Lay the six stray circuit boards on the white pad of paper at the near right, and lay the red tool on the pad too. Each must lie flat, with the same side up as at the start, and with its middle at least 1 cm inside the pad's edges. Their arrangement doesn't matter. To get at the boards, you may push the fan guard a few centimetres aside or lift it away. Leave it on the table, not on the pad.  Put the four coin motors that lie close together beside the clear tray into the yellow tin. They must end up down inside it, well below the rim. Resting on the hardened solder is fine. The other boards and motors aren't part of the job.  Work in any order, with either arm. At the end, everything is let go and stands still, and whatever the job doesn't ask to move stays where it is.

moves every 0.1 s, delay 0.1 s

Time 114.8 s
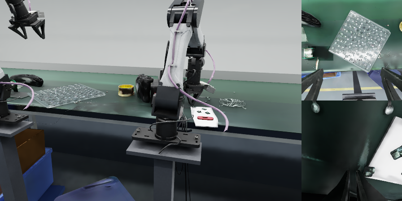C519 R552585482499600499516500401010 L374514505514589544596498474090

hold
R500500500500500500506
R500500500500500500506
hold
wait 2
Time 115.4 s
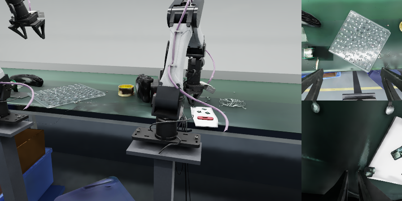C519 R552585482499600499516499401015 L374514505514589544596498474090

hold
R500500500500500500507
R500500500500500500507
hold
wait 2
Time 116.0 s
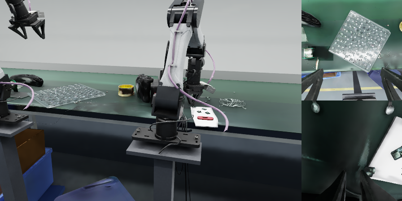C519 R552585482499600499516500401021 L374514505514589544596498474090

hold
R500500500500500500506
R500500500500500500506
hold
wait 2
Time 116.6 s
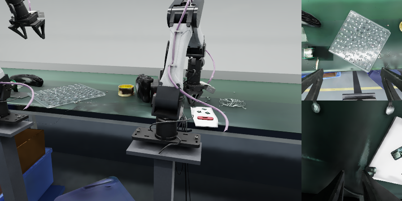C519 R552585482499600499516500401026 L374514505514589544596498474090

hold
R500500500500500500507
R500500500500500500507
hold
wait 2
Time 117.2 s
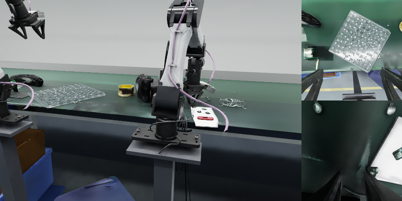C519 R552585482499600500516500401033 L374514505514589544596498474090

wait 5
R500500499499500500505
R500500499499500500505
hold
R499500498
hold
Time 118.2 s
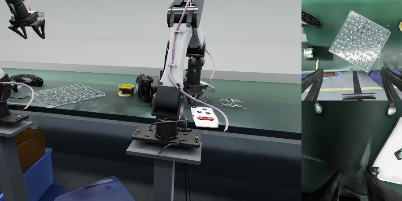C519 R552585482499600500516500401037 L374514505514589544596498474090

hold
R500500499500500500506
R500500499500500499506
hold
hold
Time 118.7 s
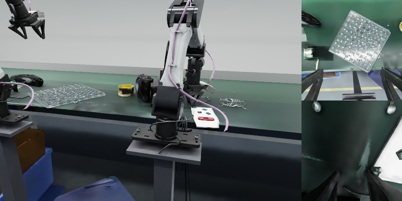C519 R551585482499600499516500401042 L374514505514589544596498474090

hold
hold
R501500499500500500506
R501500499500500500506
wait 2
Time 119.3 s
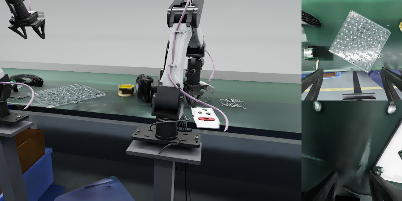C519 R551585482499600499516499401048 L374514505514589544596498474090

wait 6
R501499500
R501498501
R500498501
R500498501
R500498501
R501498501
R501498501
R501498501
R500498501
R500498501
R500498501
R501498501
R501498501
R500498501
R500498501
hold
hold
hold
hold
R500499501501501499505
R501499501501501499505
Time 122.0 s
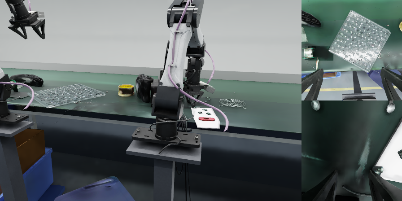C519 R551585482499600499517499401050 L374514505514589544596498474090

hold
hold
hold
hold
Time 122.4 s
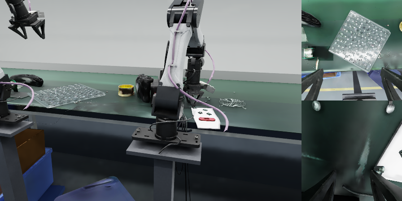C519 R551584482499600499517499401052 L374514505514589544596498474090

hold
hold
hold
R499502499
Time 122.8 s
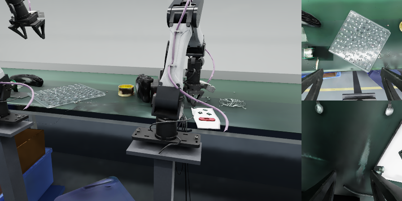C519 R552584482500600500516500401052 L374514505514589544596498474090

R499502499
R499501499
hold
hold
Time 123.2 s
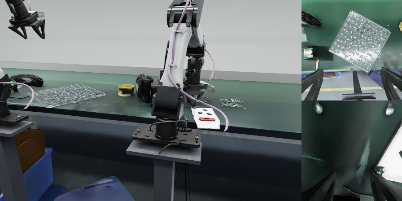C519 R552584482500600500516500401052 L374514505514589544596498474090

hold
R499501499500499501484
R499500499500499501484
R499501499500499501491
hold
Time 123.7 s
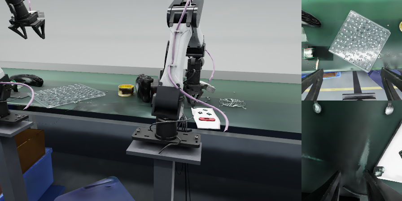C519 R552584482500600499516499401037 L374514505514589544596498474090

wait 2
R501499501500506501500
R503499501500512501500
R505499501500517500500
R507499501499521500500
R508500500499522500500
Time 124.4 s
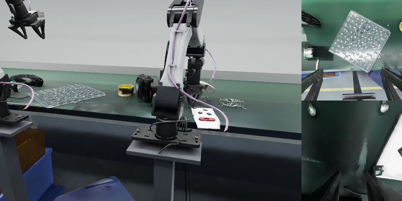C519 R552584482499600499505499400037 L374514505514589544596498474090

R508501499500522500500
R506501499499516500500
R504502500499510500500
R502502501499506500500
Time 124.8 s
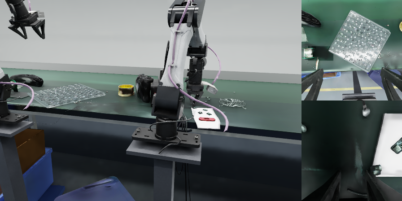C519 R553584481499600500490500400037 L374514505514589544596498474090

R502501501499504500500
R502502501499503500500
R502502501
R502501501
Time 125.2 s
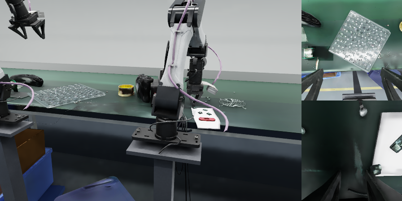C519 R553584481499600500488500401037 L374514505514589544596498474090

R502502500
R501503499
R500504498
R500504498
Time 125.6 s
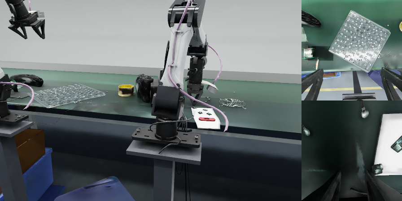C519 R554584482499600500487500401037 L374514505514589544596498474090

R500502499
hold
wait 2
R501500500500500500505
R501500500500500500505
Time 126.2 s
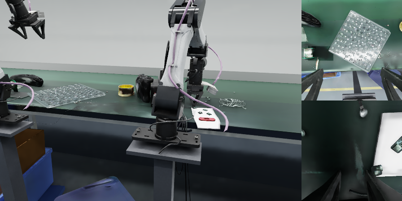C519 R554585482499600499487499401038 L374514505514589544596498474090

hold
hold
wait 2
R500500499500500500507
R500500499500500500507
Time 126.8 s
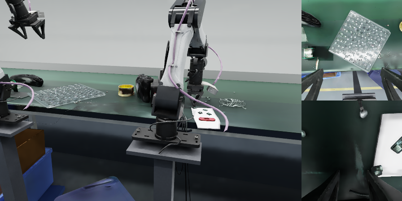C519 R554585482499600499486499401044 L374514505514589544596498474090

hold
hold
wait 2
R499500500500500500507
R499500500500500500507
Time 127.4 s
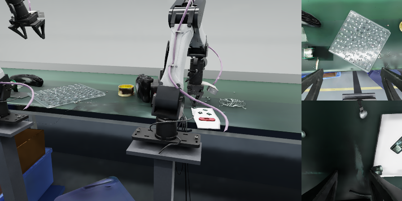C519 R554585482499600499486499401051 L374514505514589544596498474090

hold
hold
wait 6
R500500499500500500505
R500500499500500500505
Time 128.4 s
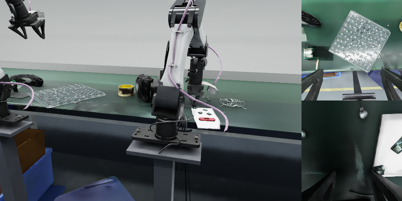C519 R554585482499600499486499401056 L374514505514589544596498474090

hold
hold
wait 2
R500500499500500500506
R500500499500500500506
